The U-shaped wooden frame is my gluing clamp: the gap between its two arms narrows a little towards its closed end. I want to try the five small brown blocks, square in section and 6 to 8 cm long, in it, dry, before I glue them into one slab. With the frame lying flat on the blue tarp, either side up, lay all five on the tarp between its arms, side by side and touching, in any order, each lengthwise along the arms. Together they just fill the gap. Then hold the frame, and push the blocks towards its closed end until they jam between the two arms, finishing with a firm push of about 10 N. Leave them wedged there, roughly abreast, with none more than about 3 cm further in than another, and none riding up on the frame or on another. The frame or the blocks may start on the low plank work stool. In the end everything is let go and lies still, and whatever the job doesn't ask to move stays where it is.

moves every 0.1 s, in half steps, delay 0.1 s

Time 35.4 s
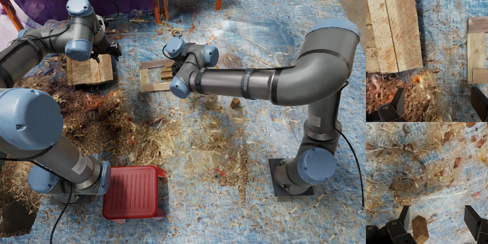C566 R538731399549587509511484598066 L423710420499600509599499514074

R620490430484420468495 L580602558482496499500
R605490437485430472493 L556568540487498499500
R591492446488436475500 L539548529492498500500
R563494463493456485500 L517518511
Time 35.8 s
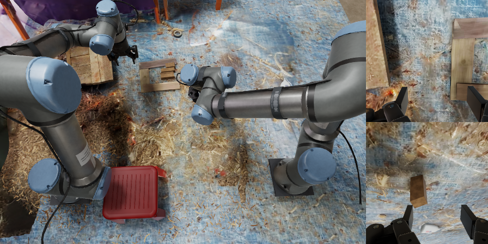C566 R559730387557579525464496593059 L435724428500600500599500515073

R542496477496470490500 L509510505
R517498491499488496500
R507498496
hold
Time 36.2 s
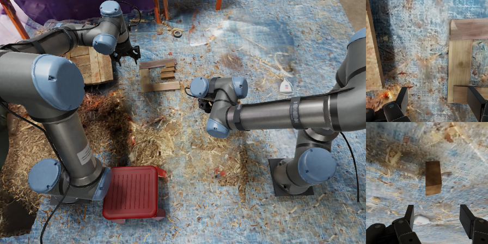C566 R564729384557576531452500588059 L436725429500600500599500516073

hold
hold
hold
R499518501500500500489
R500540500500500500489
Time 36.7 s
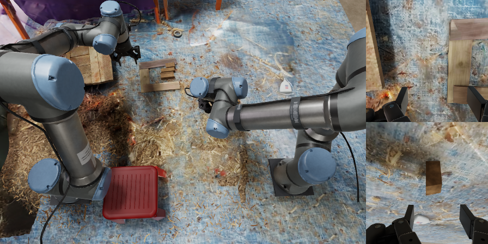C566 R564730384557576531452500588059 L436725429500600500599500516073

R511558505500498500485
R523562511500498500495
R531556516
R534550516
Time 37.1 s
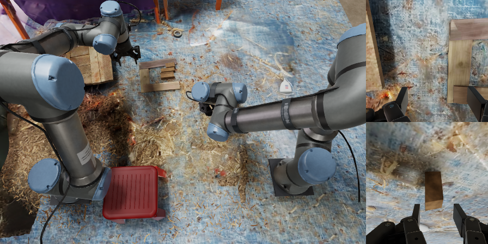C566 R566740386556577532451500587044 L436725429500600500599500516073

R529536514
R523528511
R511514505500500500460
R506506503500500500460
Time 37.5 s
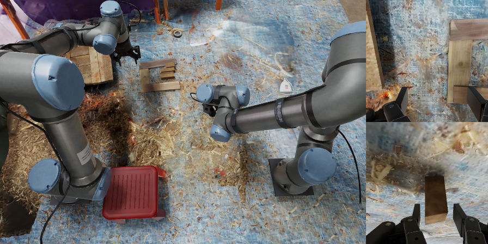C566 R570745388556577532451500587043 L436725429500600500599500516073

R500502500500500500460
R500500500500500500471
R500500500500500500471
R500500500500500500471
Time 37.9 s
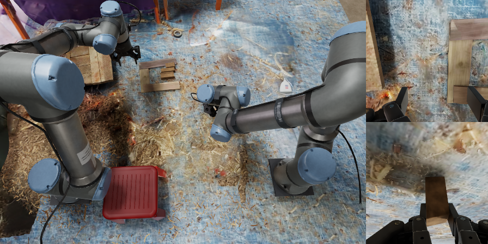C566 R571745388556577532451500587028 L436725429500600500599500516073

R497472503
R496442504
R459442528491506527490
R426466548483510553490
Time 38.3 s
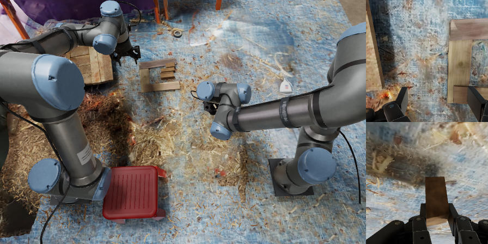C566 R569738389554578531452499588028 L436725429500600500599500516073

R394496570475514575490
R385508573473514577490
R381518577470514580490
R381518577470514580490
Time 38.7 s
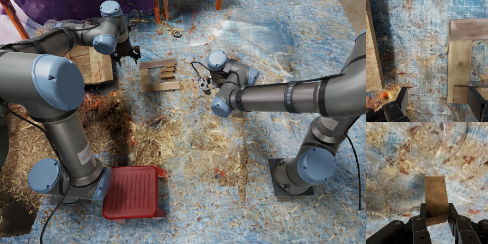C566 R548739402512599512462493592028 L436725429500600500599500516073

R383518579472514581490
R383516579473516580490
R383516579473514580490
R383514579473514580490
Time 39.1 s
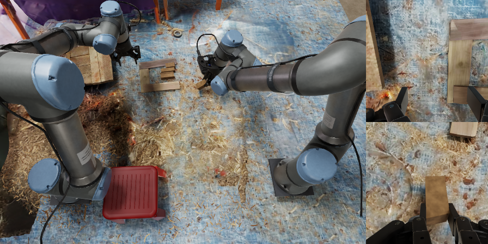C566 R527742416462592496475494597028 L436725429500600500599500516073

R397512570476512571490
R412512560477512561490
R439508541484508543490
R459508528489506528490
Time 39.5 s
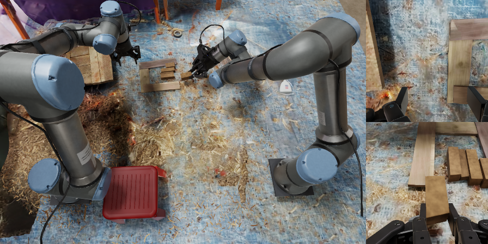C566 R509744428428568488483499599028 L436725429500600500599500516073

R483502512495502511490
R494502506
hold
hold
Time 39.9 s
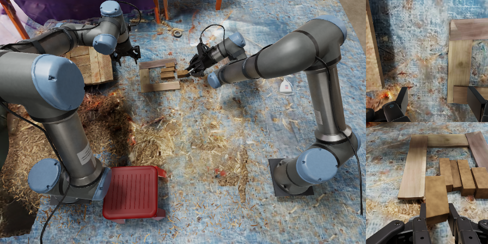C566 R507744429424564488484501599028 L436725429500600500599500516073

hold
R500516500503502500490
R501532501504506499490
R500544500504506499490
R501542499
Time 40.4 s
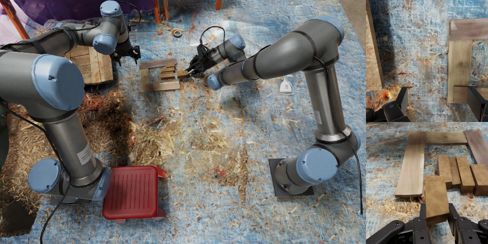C566 R507748430424565491487498599028 L436725429500600500599500516073

R500532497
R499524496
R497512494
R497508492
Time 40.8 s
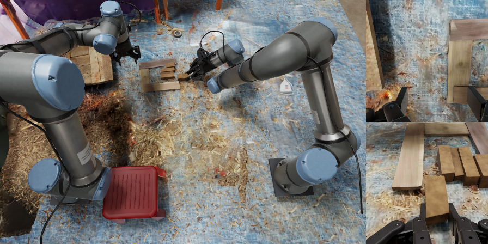C566 R507752429424565491487498599028 L436725429500600500599500516073

R490504493
R481504493
R473502496
R474502498
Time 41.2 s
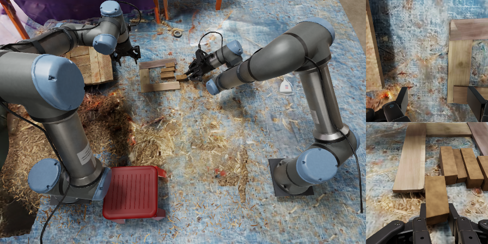C566 R505753428424565491487498599028 L436725429500600500599500516073

R476502499
R477502498
R484502499499500499514
R493502499499500499508
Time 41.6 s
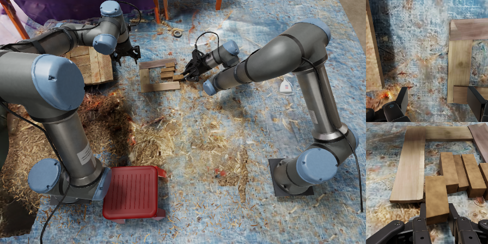C566 R501753428424565491487498599028 L436725429500600500599500516073

R500504500499500499508
hold
hold
hold
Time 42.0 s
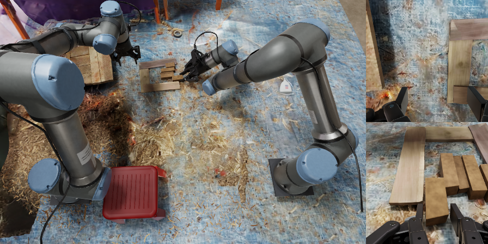C566 R501753428424565491487499599036 L436725429500600500599500516073

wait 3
R500474500 L527510504
R500448500 L555522509499498504500
R509434514504498484505 L577552513
R515442528506496467505 L577574513
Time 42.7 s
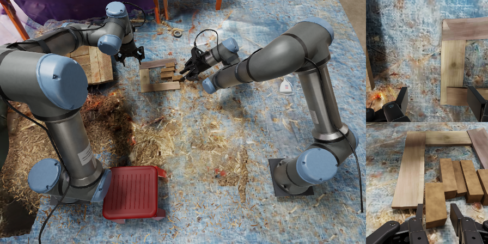C566 R501747428426567491487499599036 L444729430498600499599502516073

R523472545510492443514 L554570507
R525498549510490432509 L533550506
R525518546510490435514 L509522503
R522516541509494445506 L504510501
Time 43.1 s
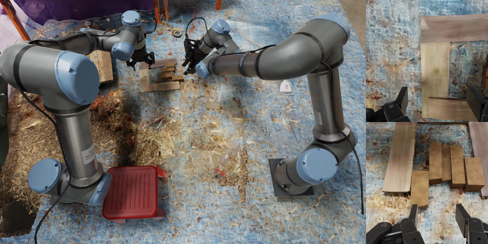C566 R506745437458590492481500598050 L451739431498600499599502516073

R515510528506496465507
R510510518504498476500
R504504507501498490500
hold
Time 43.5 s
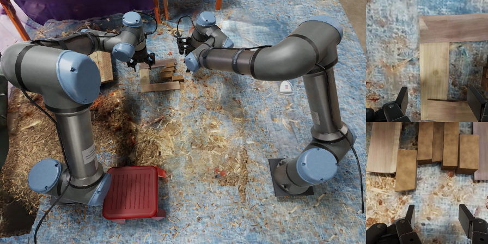C566 R508747441475597494479500598057 L451739431498600499599502516073

hold
hold
hold
R497508500 L499518501
R496516499 L500538503500500503500
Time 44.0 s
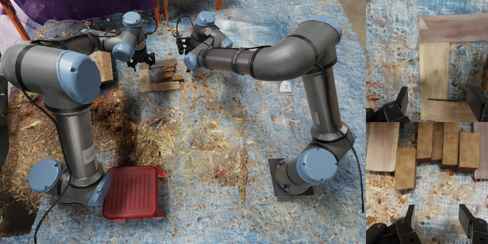C566 R508747441475597494479500598057 L451739432498600499599502516073

R496522499 L499558504
R497522497 L497562503
R499524499 L496560501
R499524499 L496556499
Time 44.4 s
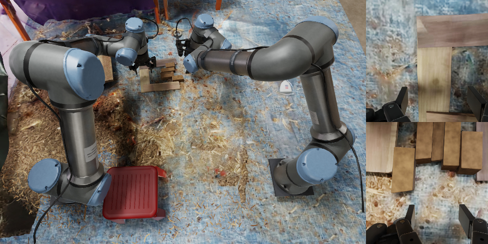C566 R507751441475597494479500598057 L451749433497600499599503516073

R499520499 L497544497
R499516499 L497534497
R499518499 L499520499500502500495
R499520499 L499512499500502500495
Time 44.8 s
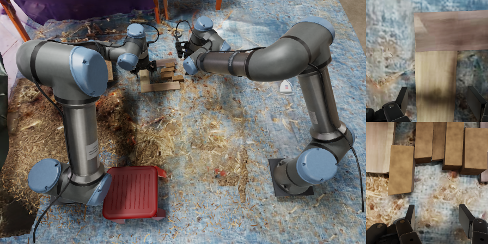C566 R507754441475597494479500598057 L451756433497600499599503516073

R487514496 L499504499500500500460
R477508495 L497504497500500500460
R466502492 L497504497500500500460
R465502494 L499502499500500500460
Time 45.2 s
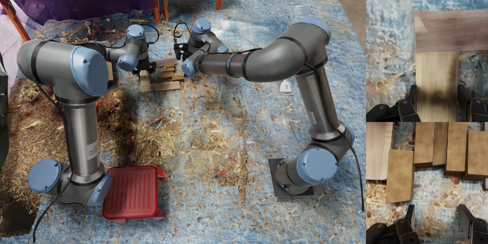C566 R503756440475597494479500598057 L451756433497600500599503516051

R462500494 L499502499499500501460
R462500494 L499502499499500501460
R463500492
R463500492
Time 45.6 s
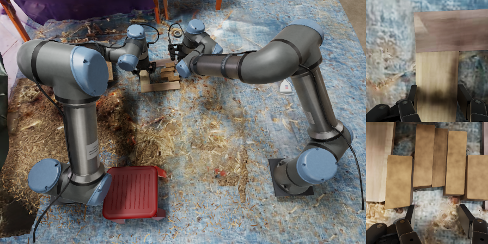C566 R496756439475597494479500598057 L451756433497600500599504516051

R469502495
R473502496
R482502496
R480502495
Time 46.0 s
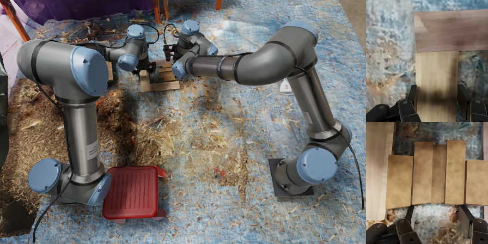C566 R492756438475597495479500598057 L450756433496600500599504516051

R480500492
R479500493
R484500493 L504502499
R489500495 L504500499
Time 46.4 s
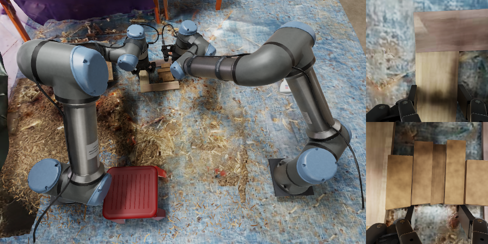C566 R490756438476597495480500598057 L450756433496600499599504516051

R491500495 L506500497
R491500495 L506500497
R493500496 L506500497
R493500496 L506500497
R494500494 L506500497
R494500494 L506500497
R496500496 L506500497
R513494498 L504500499
R531488502 L504500499
R545452505 L504500499499500499519
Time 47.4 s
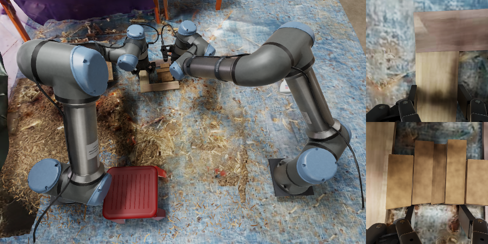C566 R491756437475597494479501598057 L450756433496600499599504516051

R545418510 L501500499500500500519
R541396506 L501476499500500500519
R538398506 L500452500500500500513
R527422504 L484410499
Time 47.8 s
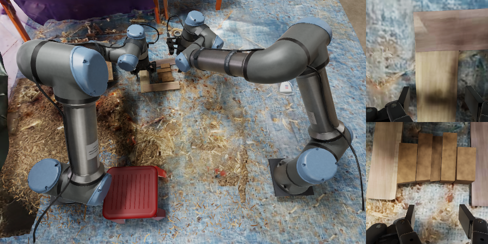C566 R499740439475597494479500598057 L450753432496600499599504516070

R518448504 L470386499
R509476503 L463384498
R504486501 L466400498
R500494500 L476434499
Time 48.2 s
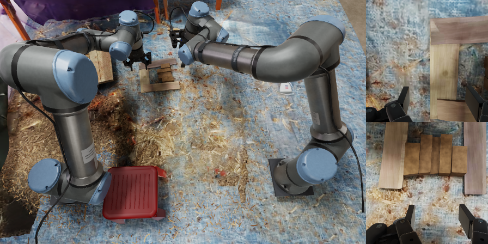C566 R501734439475597494479501598057 L445734431496600499599504516070

R500496500 L483454500
R500496500 L493480502
L497488503
L500496503
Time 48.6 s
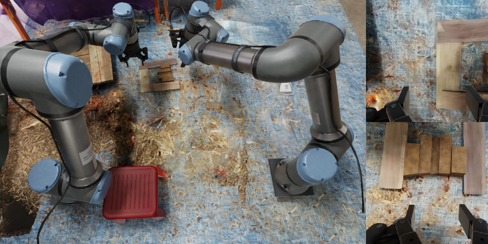C566 R501734439475597494479500598057 L443729431496600499599504516070

L499496501
hold
hold
hold
hold
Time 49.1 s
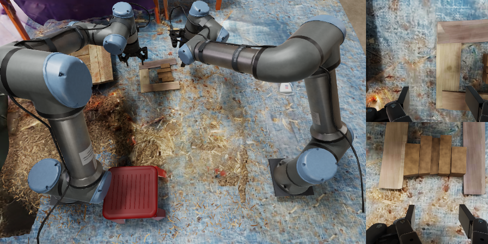C566 R501734439475597494479500598057 L443729431496600499599504516070

hold
hold
hold
hold
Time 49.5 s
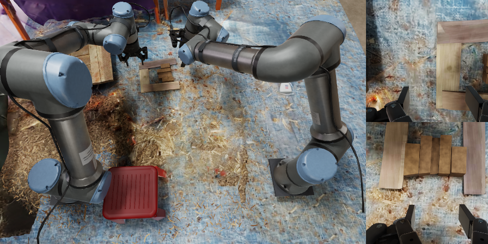C566 R501734439475597494479500598057 L443729431496600499599504516070

hold
hold
hold
hold
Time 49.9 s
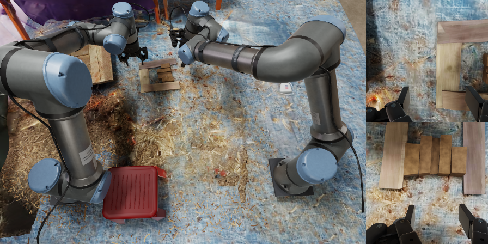C566 R501734439475597494479500598057 L443729431496600499599504516070

hold
hold
hold
hold
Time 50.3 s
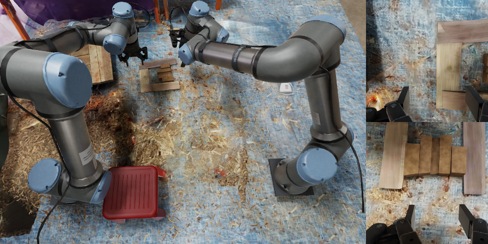C566 R501734439475597494479500598057 L443729431496600499599504516070

done
